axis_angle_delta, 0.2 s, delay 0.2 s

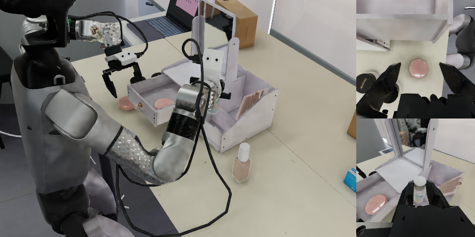R 373 -51 171, 65 65 -40, 70 -71 -1, 22. L 221 172 66, 6 -52 -85, -99 -12 0, 79. Camera -95 -693 712, 38 67 -64, 87 -49 0

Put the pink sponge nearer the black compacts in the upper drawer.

right position: 0.3 0.3 -1.1; rotation: 0.03 -0.25 0.97 4.1; gripper: 1.1
left position: -0.1 0.9 -2.0; rotation: 0.20 0.17 0.96 3.5; gripper: 8.0
